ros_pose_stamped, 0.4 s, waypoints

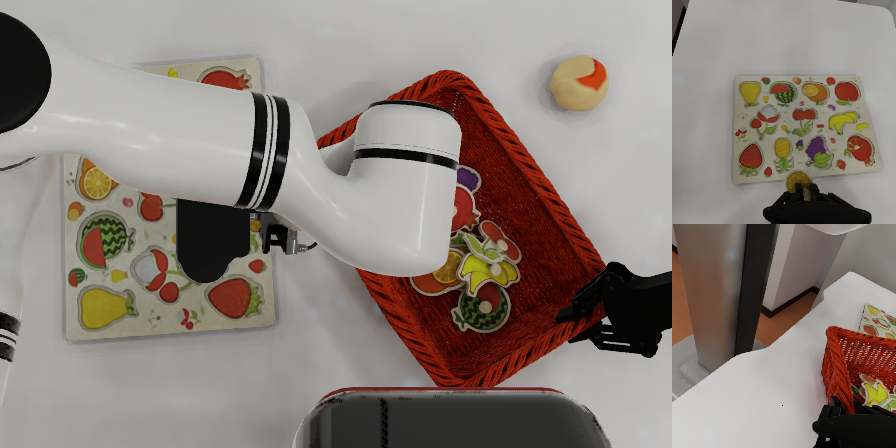R 174 -174 80, -20 72 -67, 81 51 31, 14. L 278 116 118, 10 27 -96, 99 -3 10, 12. Camera 139 39 851, 17 2 -99, 1 -100 -2
right_pose: {position: {x: 0.1737, y: -0.1740, z: 0.0796}, orientation: {x: -0.388, y: -0.827, z: -0.310, w: 0.264}}
right_gripper: {position: 0.0140}
left_pose: {position: {x: 0.2783, y: 0.1160, z: 0.1184}, orientation: {x: -0.704, y: -0.695, z: -0.134, w: 0.061}}
left_gripper: {position: 0.0115}

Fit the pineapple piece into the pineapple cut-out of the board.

right_pose: {position: {x: 0.1738, y: -0.1740, z: 0.0798}, orientation: {x: -0.388, y: -0.827, z: -0.310, w: 0.263}}
right_gripper: {position: 0.0102}
left_pose: {position: {x: 0.2713, y: 0.1498, z: 0.0786}, orientation: {x: -0.750, y: -0.637, z: -0.147, w: 0.102}}
left_gripper: {position: 0.0002}
